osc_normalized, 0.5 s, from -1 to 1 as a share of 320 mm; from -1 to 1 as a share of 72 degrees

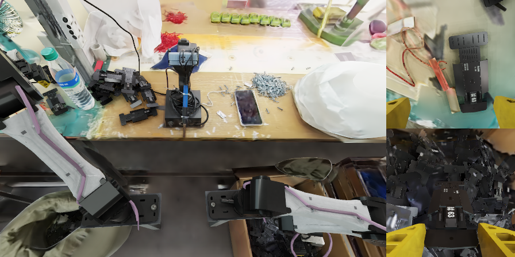R -120 -468 380, -40 -44 -80, -91 23 34, 47. L 359 482 824, 13 5 -99, 49 -87 2, 74. Camera -78 -5 1272, 52 -5 -85, -5 -100 3

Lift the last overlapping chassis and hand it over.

[0.000, -0.001, 0.000, 0.003, -0.003, -0.004, -0.91, 0.001, 0.001, 0.000, 0.000, 0.000, 0.000, -0.57]
